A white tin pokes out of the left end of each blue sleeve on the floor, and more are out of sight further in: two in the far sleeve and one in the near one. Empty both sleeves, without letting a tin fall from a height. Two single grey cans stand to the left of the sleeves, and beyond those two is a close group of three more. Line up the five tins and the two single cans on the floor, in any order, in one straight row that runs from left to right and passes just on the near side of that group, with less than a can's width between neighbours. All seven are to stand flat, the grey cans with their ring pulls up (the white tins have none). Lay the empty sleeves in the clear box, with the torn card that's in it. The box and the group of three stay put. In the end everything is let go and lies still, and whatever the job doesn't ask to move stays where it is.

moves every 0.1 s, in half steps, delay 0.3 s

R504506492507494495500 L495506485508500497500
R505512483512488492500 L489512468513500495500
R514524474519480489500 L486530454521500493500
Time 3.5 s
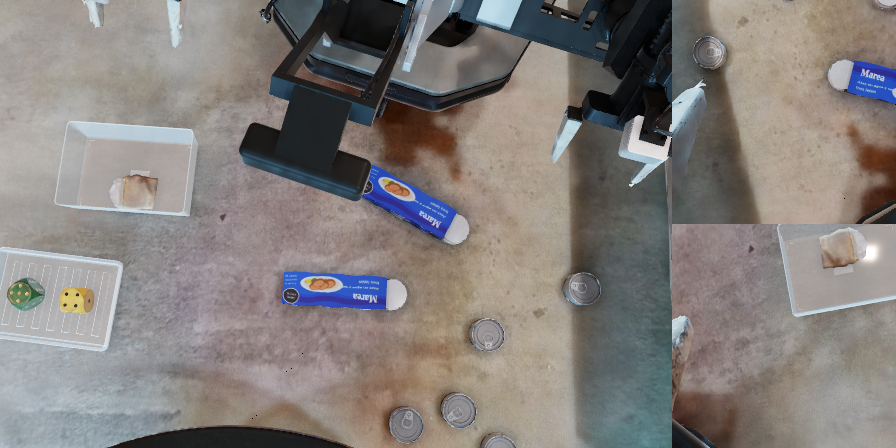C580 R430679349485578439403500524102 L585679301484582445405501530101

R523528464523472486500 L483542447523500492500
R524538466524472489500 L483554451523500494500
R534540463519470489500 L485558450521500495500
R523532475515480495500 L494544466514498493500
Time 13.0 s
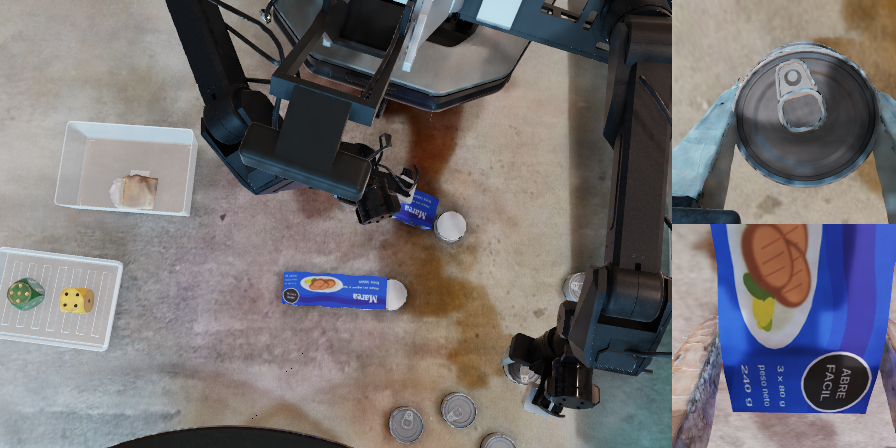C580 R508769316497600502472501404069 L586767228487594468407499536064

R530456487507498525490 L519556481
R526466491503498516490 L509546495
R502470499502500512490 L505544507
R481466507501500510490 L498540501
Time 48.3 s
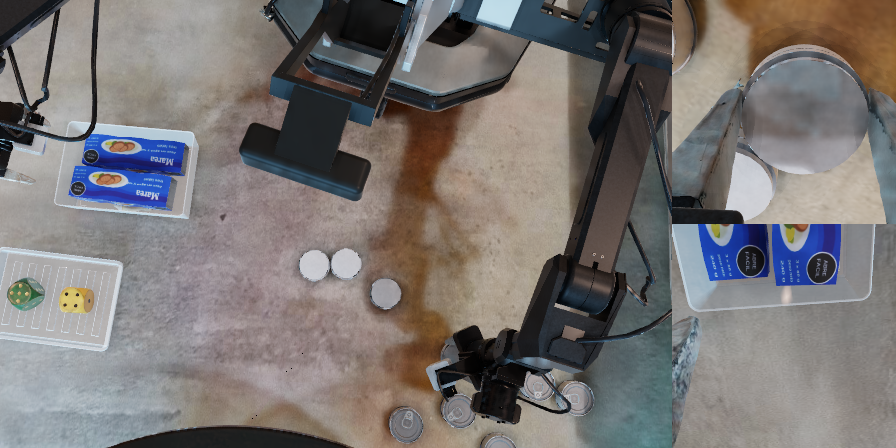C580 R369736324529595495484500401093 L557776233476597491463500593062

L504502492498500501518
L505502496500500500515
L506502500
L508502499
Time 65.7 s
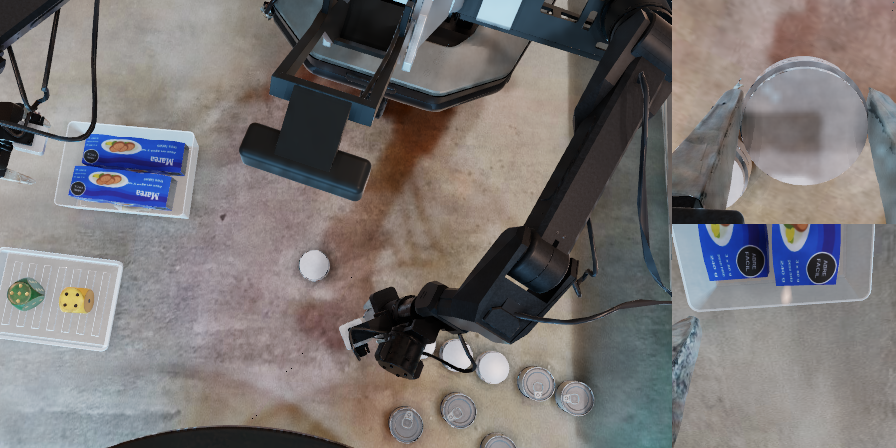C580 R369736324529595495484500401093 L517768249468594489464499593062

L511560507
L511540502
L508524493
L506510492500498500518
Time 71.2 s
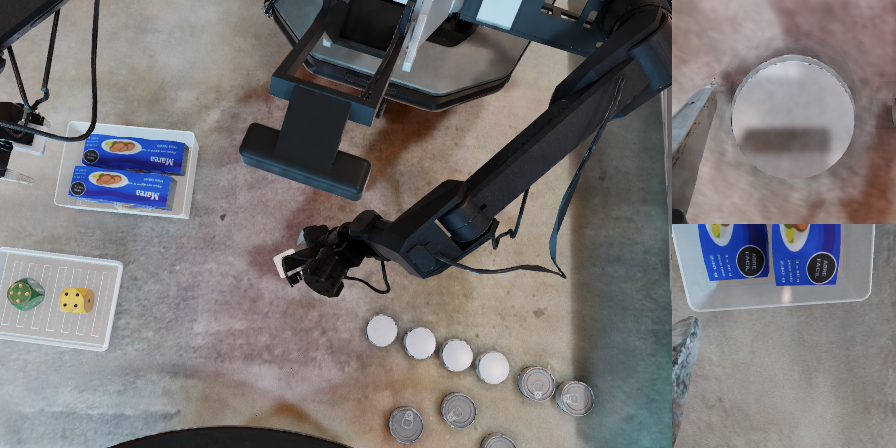C580 R369736324529595495484500401093 L486781279462591485462500593090

L502500493500500500460
L502502495500500500460
L503484497
L505466496
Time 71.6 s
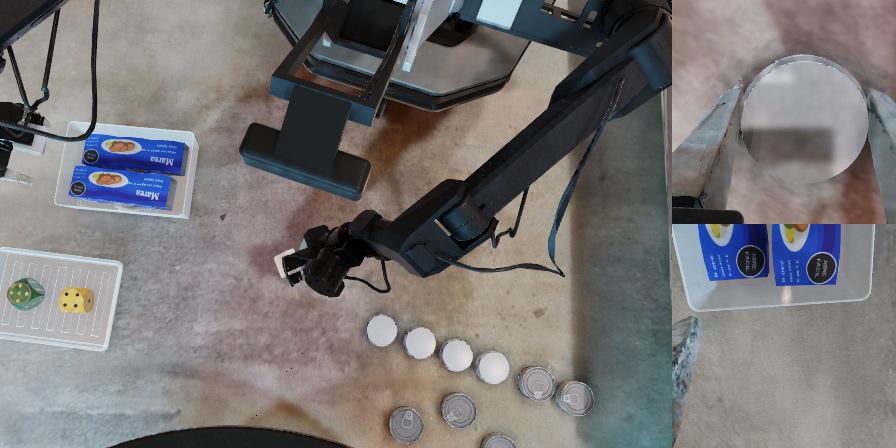C580 R369736324529595495484500401093 L485782279461591484463500593062

L503446490
L496428476
L487428469496498506490
L485438469496498506490
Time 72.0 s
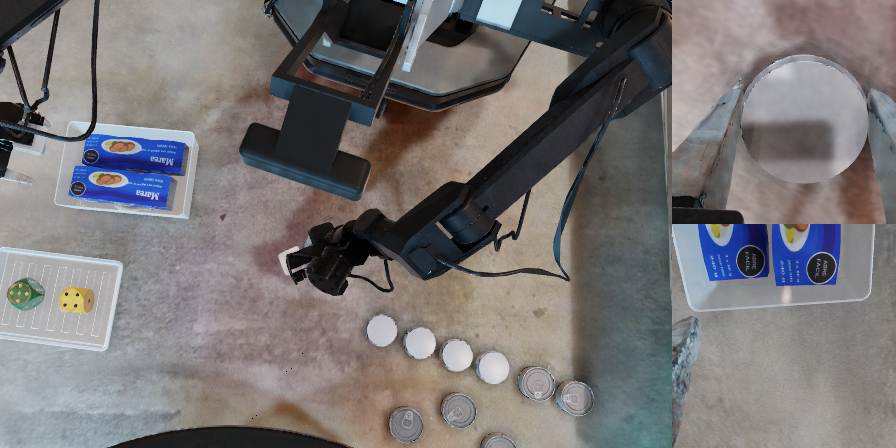C580 R369736324529595495484500401093 L489781281463592487464499593062

L489464481
L490478491
L489488500
L489488498
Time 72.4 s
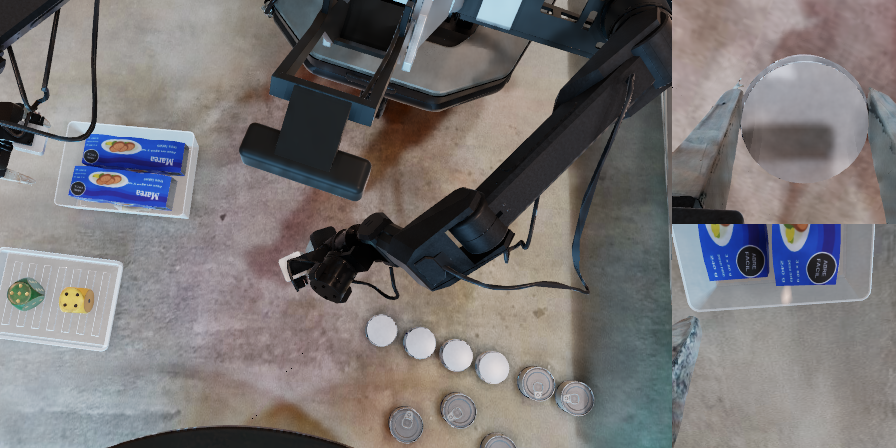C580 R369736324529595495484500401093 L489772277462592486463499593062

L487486494
L487486492
L487486494
L491490493
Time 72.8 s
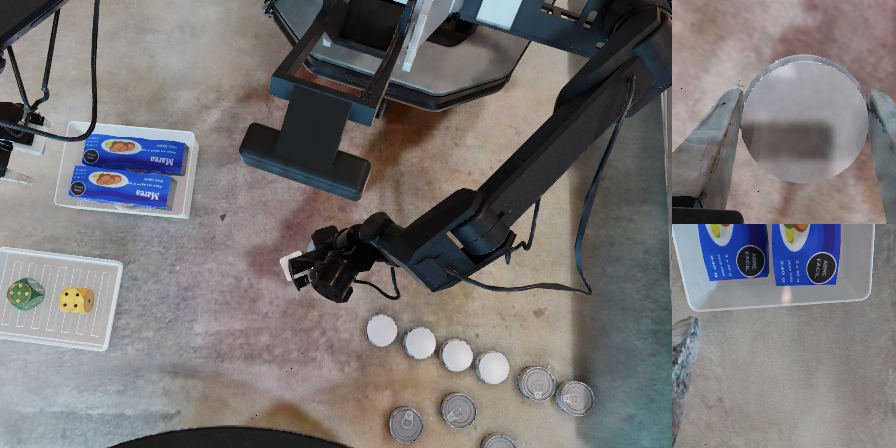C580 R369736324529595495484500401093 L490771277463592486464499593062

L496494495
hold
hold
hold
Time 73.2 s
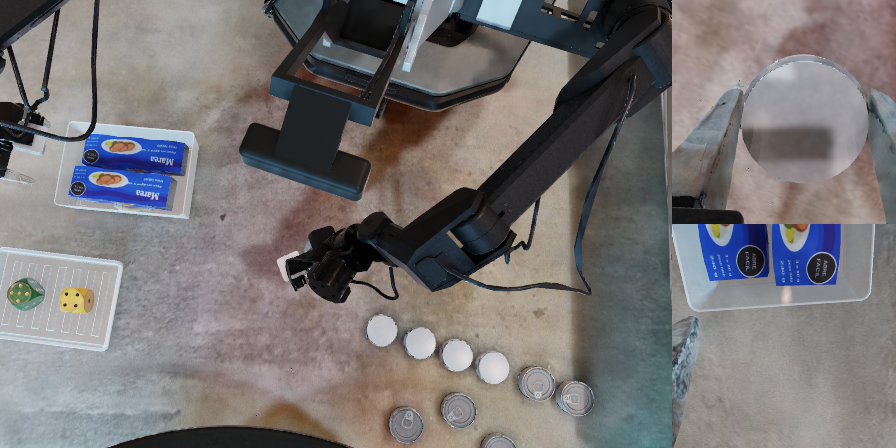C580 R369736324529595495484500401093 L488770276462591486463499593062

hold
L514500478
L525498455
L536496432
L541496418
L540496420
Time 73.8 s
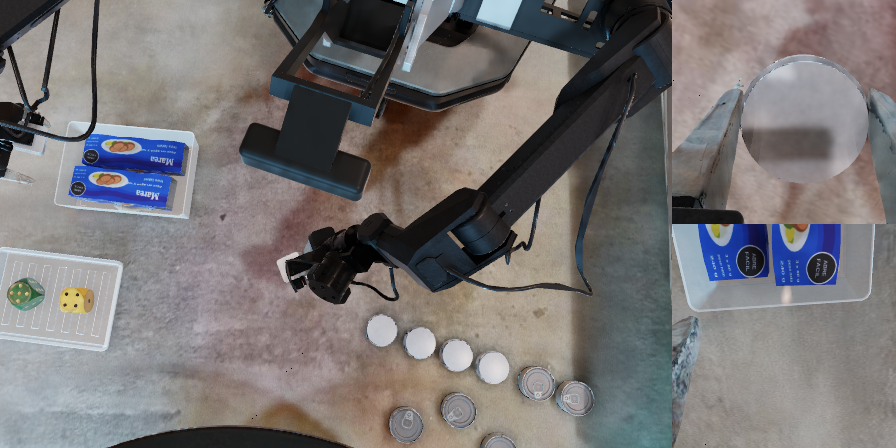C580 R369736324529595495484500401093 L488769276462591486463499593062

L540502427
L539506429
L535508437
L526532455
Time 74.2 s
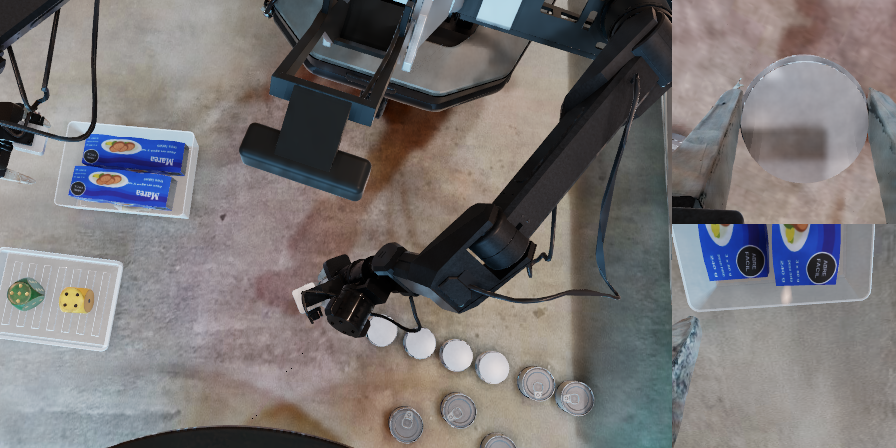C580 R369736324529595495484500401093 L496769262462591485463499593062

L518556472
L511566494
L512566509
L508548510
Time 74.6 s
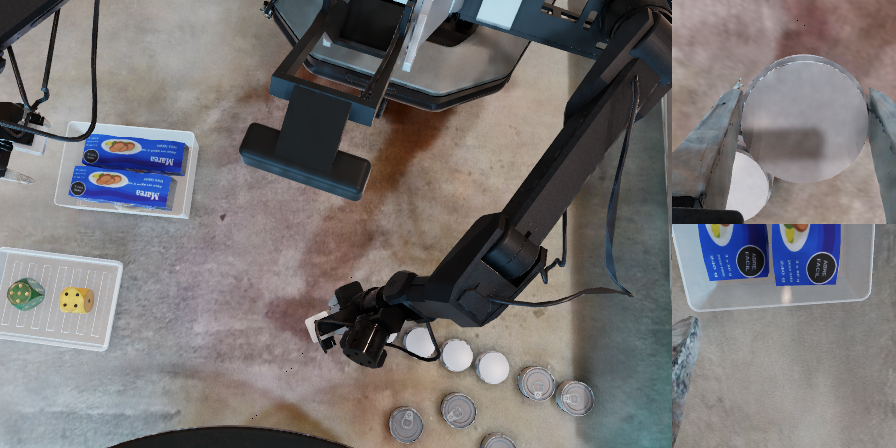C580 R369736324529595495484500401093 L500769251462591484462500593062

L503526497
L501510491499500503518
L504504492498500501518
L506506498500500500515
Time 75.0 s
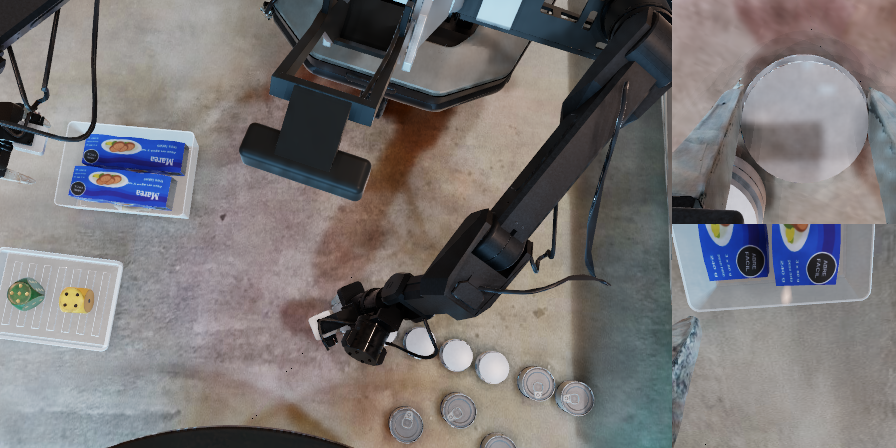C580 R369736324529595495484500401093 L502781252463592486463499593062

L510510505
L512514509
L512514511
L509510507
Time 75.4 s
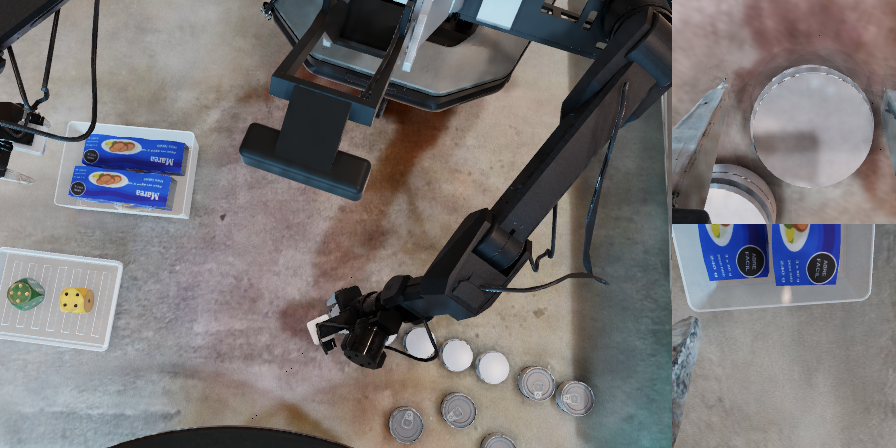C580 R369736324529595495484500401093 L500780250460590484462500593078

L507482508
L506456504
L511422513501500497500
L513400519499500496500
L522414539502500495505
L531444557504500492505
